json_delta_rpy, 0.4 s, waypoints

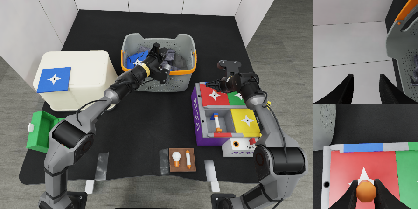R 466 -297 207, 53 0 -85, -1 -100 0, 18. L 551 -46 313, 80 -59 -13, -6 13 -99, 29. Camera -4 -7 857, 50 -2 -87, 1 -100 2

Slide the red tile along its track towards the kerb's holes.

{"right": {"position": {"x": 0.3, "y": -0.2, "z": -0.6}, "grip": 0.00}, "left": {"position": {"x": -74.9, "y": -118.4, "z": -124.6}, "rotation": {"roll": -4.6, "pitch": -2.6, "yaw": -25.8}}}
